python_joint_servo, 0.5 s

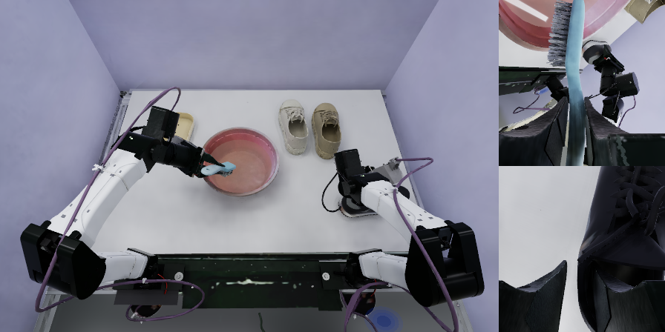R joints 10 73 36 -31 46 74, 265 -356 63, 39 -65 -65, -91 -36 -19, 24. L joints -17 77 67 -50 32 -79, 254 97 213, 25 -63 -73, 71 -40 58, 16. Camera -111 12 849, 50 0 -86, 0 -100 0
right.servo_j([0.167, 1.273, 0.636, -0.533, 0.796, 1.293])
right.gripper.move(0.024)
left.servo_j([-0.300, 1.349, 1.178, -0.878, 0.559, -1.386])
left.gripper.move(0.016)

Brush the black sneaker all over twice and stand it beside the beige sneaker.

right.servo_j([0.128, 1.282, 0.654, -0.569, 0.740, 1.318])
right.gripper.move(0.035)
left.gripper.move(0.000)
